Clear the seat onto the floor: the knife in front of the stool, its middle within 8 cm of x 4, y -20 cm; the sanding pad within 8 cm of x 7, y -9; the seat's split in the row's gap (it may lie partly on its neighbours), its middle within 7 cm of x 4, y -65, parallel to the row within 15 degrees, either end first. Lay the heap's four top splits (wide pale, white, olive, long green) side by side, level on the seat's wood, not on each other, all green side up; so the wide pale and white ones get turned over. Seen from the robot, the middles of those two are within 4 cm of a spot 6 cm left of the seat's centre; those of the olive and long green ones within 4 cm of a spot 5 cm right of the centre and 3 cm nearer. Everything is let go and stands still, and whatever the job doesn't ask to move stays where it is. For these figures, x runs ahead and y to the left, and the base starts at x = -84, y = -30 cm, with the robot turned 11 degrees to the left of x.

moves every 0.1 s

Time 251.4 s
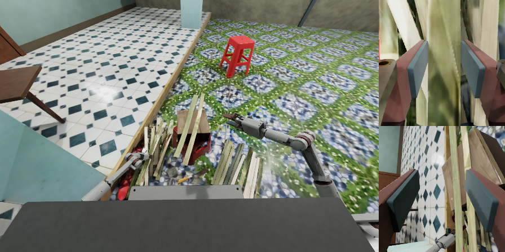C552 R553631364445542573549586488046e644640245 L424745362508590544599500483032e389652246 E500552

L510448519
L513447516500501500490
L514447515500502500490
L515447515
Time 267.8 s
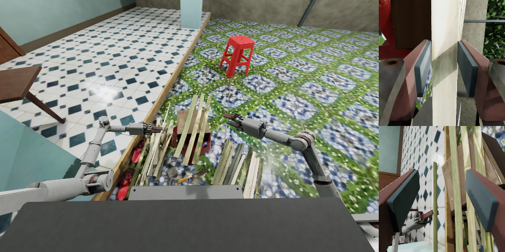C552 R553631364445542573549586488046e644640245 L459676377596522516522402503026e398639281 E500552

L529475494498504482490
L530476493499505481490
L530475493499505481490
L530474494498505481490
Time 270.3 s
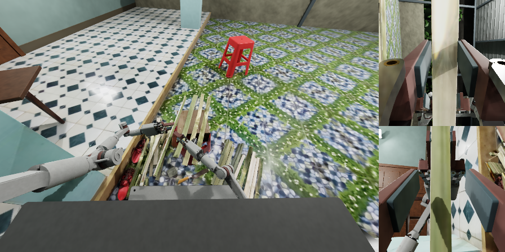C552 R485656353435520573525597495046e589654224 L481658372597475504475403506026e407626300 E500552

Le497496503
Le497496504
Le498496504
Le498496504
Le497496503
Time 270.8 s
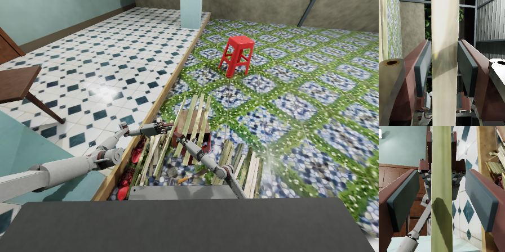C552 R485656353435520573525597495046e589654224 L481658372597475504475403506026e407626300 E500552

Le497496503
Le497496504
Le497496504
R497500501 Le498496504
R494501502 Le498496504
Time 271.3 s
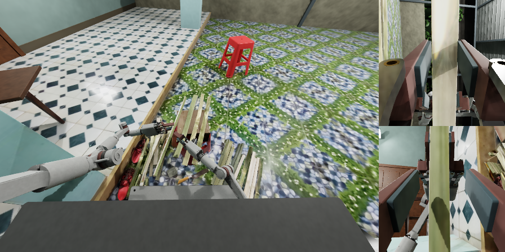C552 R485657353435521573525597495046e589654224 L481658372597476504475403506026e407626300 E500552

R493501502 Le498496504
R493500501e491499499 Le498496504
R494500501 Le497496504
R495501501 Le497496503
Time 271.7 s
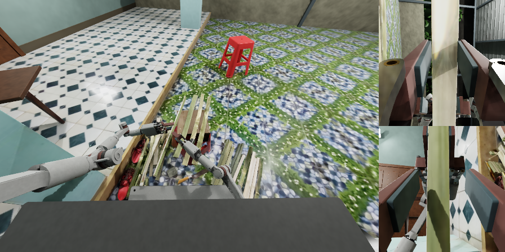C552 R482658354435521573525597495046e586654224 L480658372597475504475403506026e407626300 E500552

R496501501 Le497496503
R496500501500500499500 Le497496504
R496500501 Le497496504
R496500501 Le497496503
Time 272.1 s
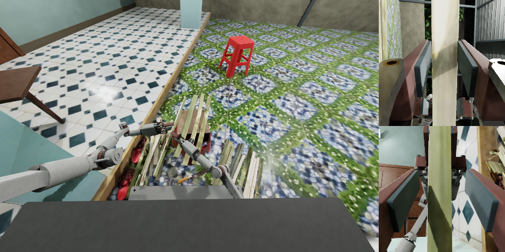C552 R480658354436521574526597495046e584653224 L481658372597475504475403506026e407626300 E500552

R496500501 Le497496503
R496500501 Le497496504
R496500501 Le497496503
R496500501 Le497496503
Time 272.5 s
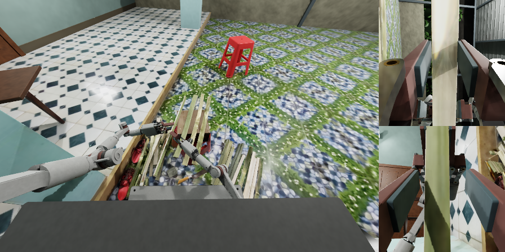C552 R479659355436521574526596495046e582653225 L481658372597475504475403506026e407626300 E500552

R496500501 Le497496504
R496500501 Le497496504
R497500501 Le497496503
Le497496504
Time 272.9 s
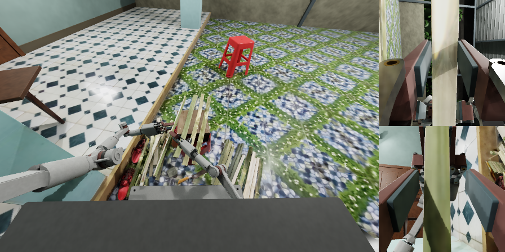C552 R478659356436521574526596495046e581653225 L481658372597475504475403506026e407626300 E500552

Le497496504
Le497496504
Le497496504
R500499500500501500464 Le498496504
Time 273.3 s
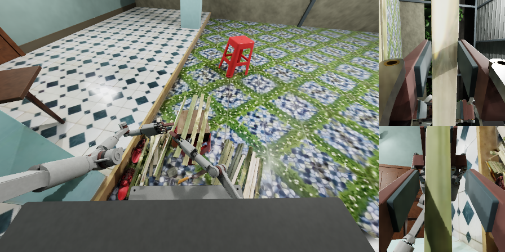C552 R478659356436521574526596495046e581653225 L481658372597475504475403506026e407626300 E500552

R500499500500500500464 Le498496504
R500499499500500500475 Le498496504
R501499500500500500485 Le497496504
R500499500500500500485 Le497496503
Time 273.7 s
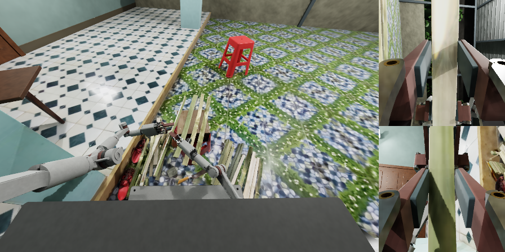C552 R477659356436521574526597495026e581653225 L481658372597475504475403505026e407626300 E500552

R500500500500500500485 Le497496503
Le497496504
Le497496504
Le497496503
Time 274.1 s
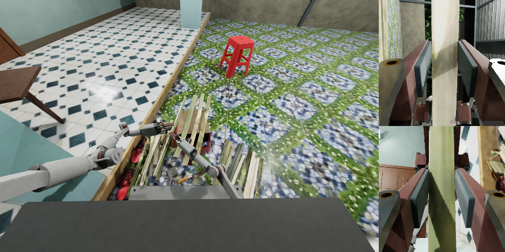C552 R477659356436521574526597495026e581653225 L481658372597475504475403505026e407626300 E500552

Le497496503
L500500500500500500535e498496504
L499500500500500500535e498496504
L500499500500500500528
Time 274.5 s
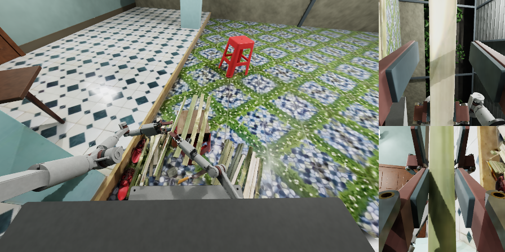C552 R477659355436521574526597495026e581653225 L480658372597475504475403506054e407625300 E500552

L500500500500500500510
Le497496503
hold
hold
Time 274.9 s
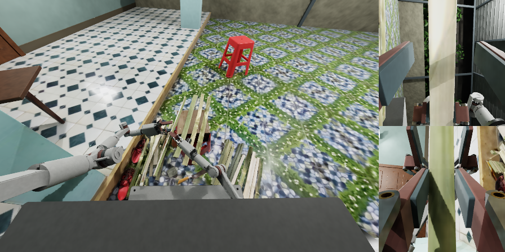C552 R477659355436521574526597495026e581653225 L481658372597475504474404506059e407626299 E500552

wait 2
L484489504502500507500
L467479508504500515500
L460476508506500517500
L462476509505500517500
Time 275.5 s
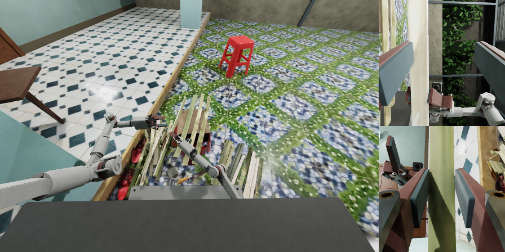C552 R477659355436521574526597495026e581653225 L468649375600494503494400501059e406633291 E500552

L462476510505500517500
L461475510505500517500
L477486506503500510500
L494495502502500503500
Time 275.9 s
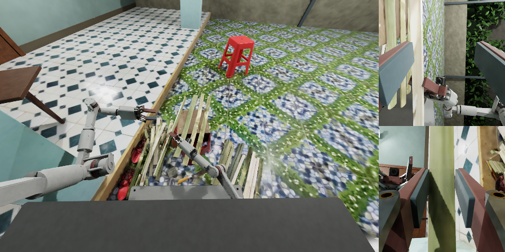C552 R477659355436521574526597495026e581653225 L455642379599513503513401496059e399632292 E500552

hold
hold
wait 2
R501501506499500494490
R503502511497501487490
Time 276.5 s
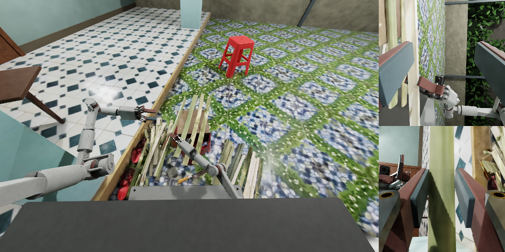C552 R478662356438528573534594493026e577652225 L455642378599513503513401496059e399632292 E500552

R502500510497501490490
R502497511498501490490e479495510
R503501513497500486490
R502497512498500490490
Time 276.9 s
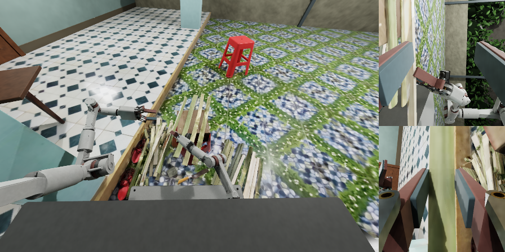C552 R479663361444541572550586490026e566650229 L456642378599513503513401496059e399632292 E500552

R502497512498501490490
R503500513497501487490e492497528
R500498511498500490490e503501531
R503498513499500488490
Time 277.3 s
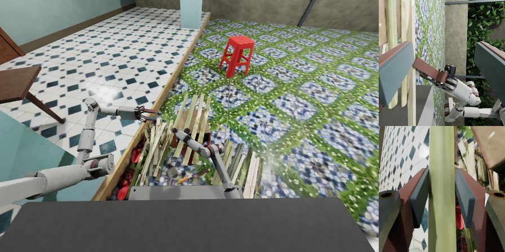C552 R481663366453553571564576486026e563649238 L456642378599513503513401496059e399632292 E500552

R503501513497500487490
R500497511498500490490e503497534
R501499511498500489490e509498540
R504501514498500486490
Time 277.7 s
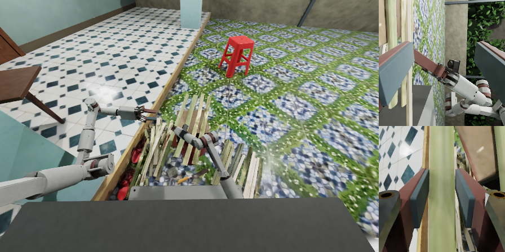C552 R481664370462562569575564484026e562647250 L456642378599513503513401496059e399632292 E500552

R502499513498501490490
R501499511498500489490e502491537
R503501513497500486490e505488546
R504498514499500488490
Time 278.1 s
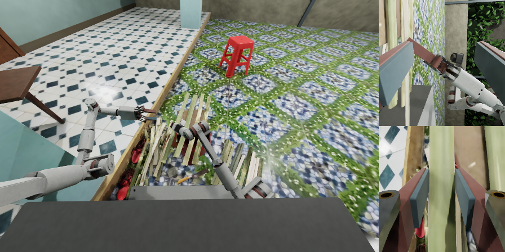C552 R483664376477571566586547481026e560642267 L456642378599513503513401496059e399632292 E500552

R502499512498500489490
R502501512497500487490e496481538
R501500511498500490490e502483537
R503499513499500488490
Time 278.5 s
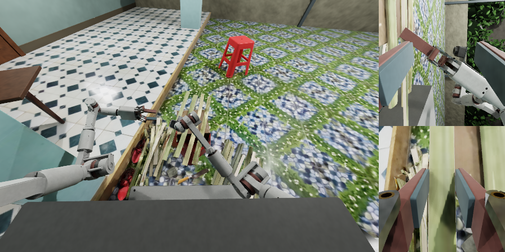C552 R484666380489576564593530479026e557636279 L456642378599513503513401496059e399632292 E500552

R504501514497500486490
R500499511497500489490e493477529
R502501510498501490490e495477529
R504502513498500488490
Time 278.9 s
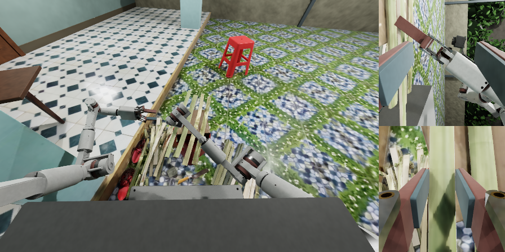C552 R486667384502579561596515478026e554628289 L456642378599513503513401496059e399632292 E500552

R502502512498500488490
R500504507499500493490
R500507503e502493508
R501509501e505496508
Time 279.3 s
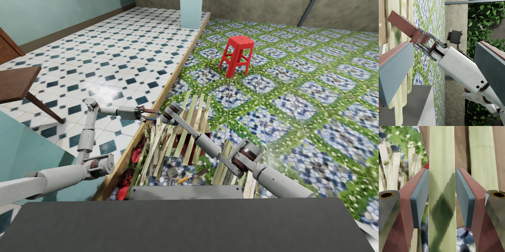C552 R485670387510580559597504478026e550621294 L456642378599513503513401496059e399632292 E500552

R502506502500500498490
R501506501
R500506501
R501506501
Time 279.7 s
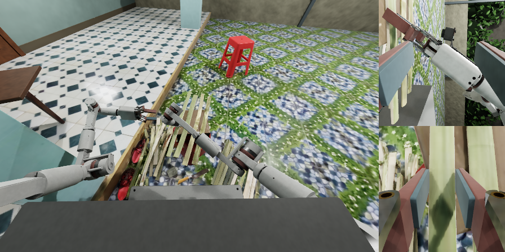C552 R486672388511580559597502478026e551621295 L456642378599513503513401496059e399632292 E500552

R501505500
R501504500500501499490e502495506
R500504501e502494507
R501502503
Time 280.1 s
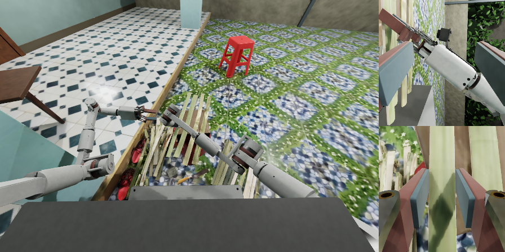C552 R486674388512580559597501477026e551620296 L456642378599513503513401496059e399632292 E500552

R501504501
R501504500500500499490
R501504500
R500504500
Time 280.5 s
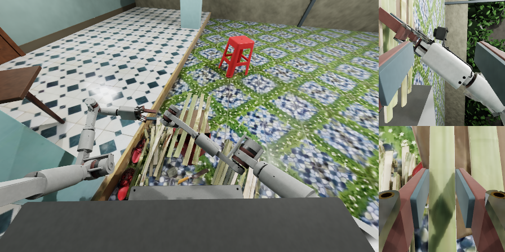C552 R487676388513580559597501477026e551620296 L456642378599513503513401496059e399632292 E500552

R500504501
R500504500499500499490
R500504500
R500502501
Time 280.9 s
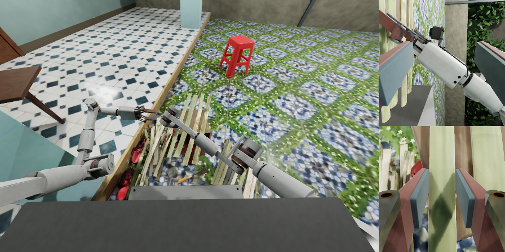C552 R487678388514580558597500477026e550619296 L456642378599513503513401496059e399632292 E500552

Re503498504
Re503498504
hold
hold
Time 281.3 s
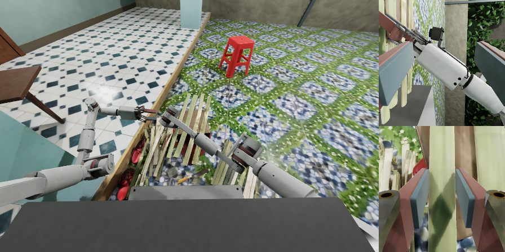C552 R485678388513580558598500478026e550619297 L456642378599513503513401496059e399632292 E500552

hold
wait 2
R500500500500500500514
R500500500500500500513
R500499500500500500511
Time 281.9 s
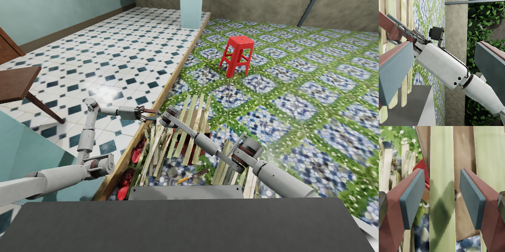C552 R486678388513580558598500478036e550619297 L456642378599513503513401496059e399632292 E500552

hold
hold
hold
hold
R505478496500500502500
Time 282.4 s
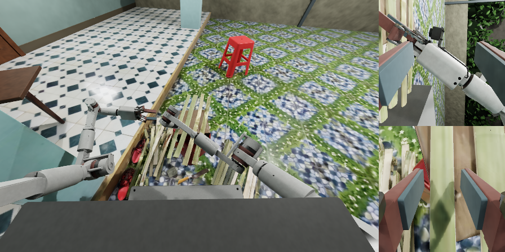C552 R486678388513580558598500478037e550619297 L456642378599513503513401496059e399632292 E500552

R511456494501500503500
R523457489502500507500
R535466482502500510500
R542471479502500511500
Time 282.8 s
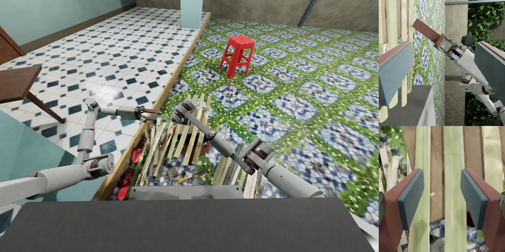C552 R497660382505580560597511478037e566627297 L456642378599513503513401496059e399632292 E500552

R542470479502500511500
R542470480502501511500e547517492
R541470480502501511500e544514491
R542469480503500510500
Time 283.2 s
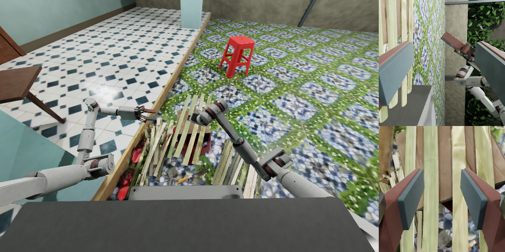C552 R514647373492578562594527478037e585635293 L456642378599513503513401496059e399632292 E500552

R541469479503500510500
R541469479502501511500
R541469479502501511500
R525482489501500506500
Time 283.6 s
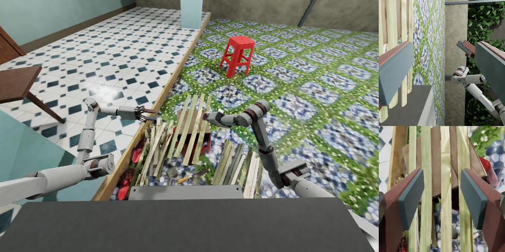C552 R530635365480575564588542478037e598639288 L456642378599513503513401496059e399632292 E500552

R508495498
hold
hold
hold
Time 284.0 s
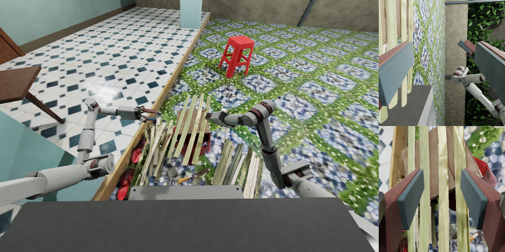C552 R532634365480574564588542478037e600639287 L456642378599513503513401496059e399632292 E500552

hold
hold
hold
hold
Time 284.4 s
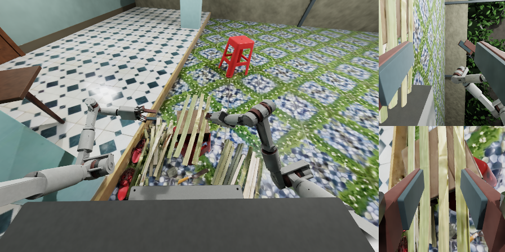C552 R532634365480574564588542478037e600639287 L456642378599513503513401496059e399632292 E500552

hold
hold
hold
hold
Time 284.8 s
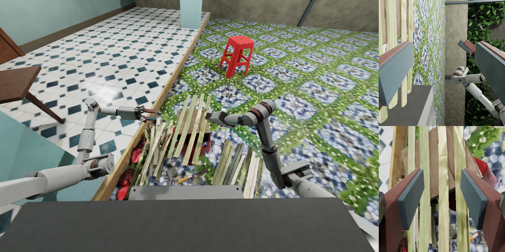C552 R532634365480574564588542478037e600639287 L456642378599513503513401496059e399632292 E500552

hold
hold
hold
hold
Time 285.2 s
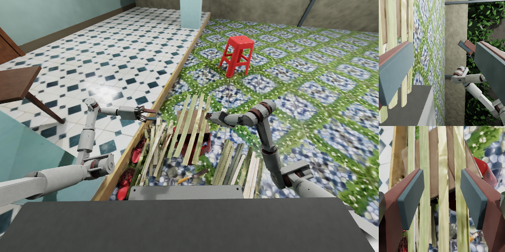C552 R532634365480574564588542478037e600639287 L456642378599513503513401496059e399632292 E500552

done
